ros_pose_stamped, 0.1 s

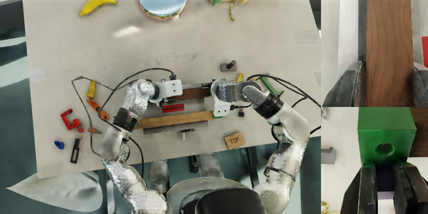R 351 -101 98, 35 1 -94, 0 100 1, 12. L 330 35 79, 0 -65 -76, -100 0 0, 30. Camera 176 101 833, 16 -2 -99, -10 -99 0
right_pose: {position: {x: 0.3511, y: -0.1007, z: 0.0983}, orientation: {x: -0.002, y: 0.984, z: 0.003, w: 0.177}}
right_gripper: {position: 0.0118}
left_pose: {position: {x: 0.3297, y: 0.0345, z: 0.0785}, orientation: {x: 0.665, y: -0.662, z: 0.245, w: 0.245}}
left_gripper: {position: 0.0301}

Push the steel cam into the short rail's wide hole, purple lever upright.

right_pose: {position: {x: 0.3509, y: -0.1000, z: 0.0988}, orientation: {x: -0.002, y: 0.984, z: 0.004, w: 0.177}}
right_gripper: {position: 0.0232}
left_pose: {position: {x: 0.3316, y: 0.0365, z: 0.0776}, orientation: {x: 0.675, y: -0.653, z: 0.246, w: 0.238}}
left_gripper: {position: 0.0005}
